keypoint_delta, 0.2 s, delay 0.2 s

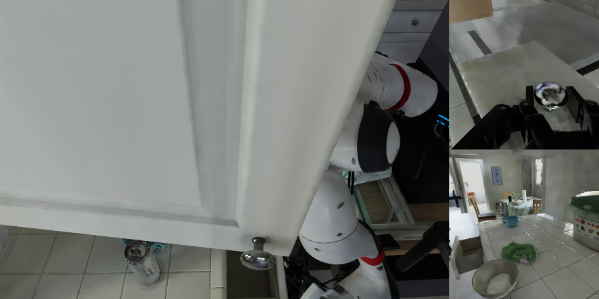R 189 943 350, -39 48 78, 2 85 -52, 37. Camera 819, 0 75 66, 100 0 0

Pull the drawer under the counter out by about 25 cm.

R563498501525537487523475525
